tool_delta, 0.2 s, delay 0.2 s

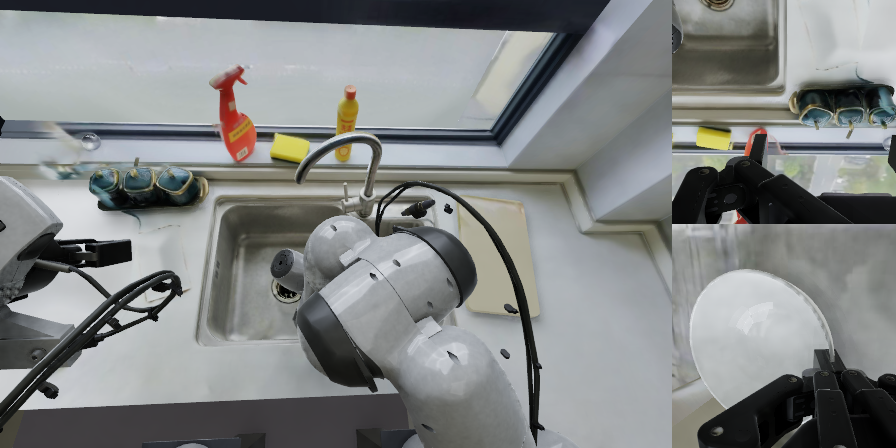R 80 1031 267, 45 89 1, -89 45 -4, 4. L -312 469 188, -1 88 48, -100 0 -3, 89. Camera 867, 6 89 45, 100 -7 0

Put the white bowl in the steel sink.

R499500500500500500540
